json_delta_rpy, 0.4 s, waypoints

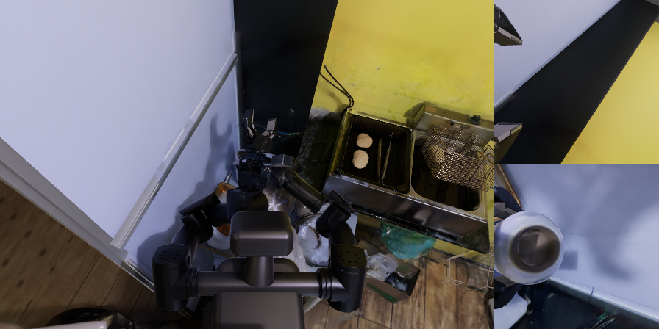R 619 47 229, 62 48 -62, 63 -78 2, 72. L 471 -14 729, 86 -14 49, 28 -68 -67, 96. Camera -170 27 1415, 55 0 -84, 1 -100 0

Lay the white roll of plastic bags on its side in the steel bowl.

{"right": {"position": {"x": -159.5, "y": 0.1, "z": 40.0}, "rotation": {"roll": 1.9, "pitch": 3.7, "yaw": -4.4}, "grip": 0.30}, "left": {"position": {"x": 0.0, "y": 0.1, "z": 0.0}, "rotation": {"roll": 0.0, "pitch": 0.0, "yaw": 0.1}}}
